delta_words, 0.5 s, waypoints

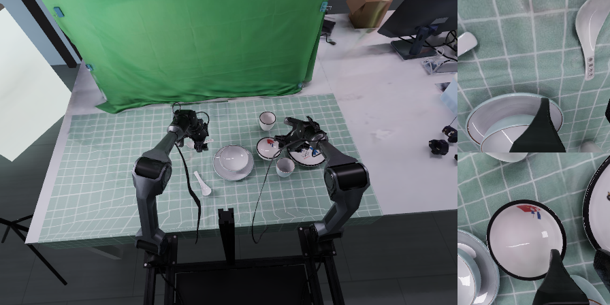R 220 936 569, -16 95 25, 96 21 -19, 41. L -123 936 603, 23 96 14, 0 -15 99, 61. Camera 1022, -2 86 50, 100 2 0

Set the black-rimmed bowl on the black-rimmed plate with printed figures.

R right 0 tipaway 0 close 1 L left 31 away 34 tipnear 6 ccw 16 tipright 8 open 1
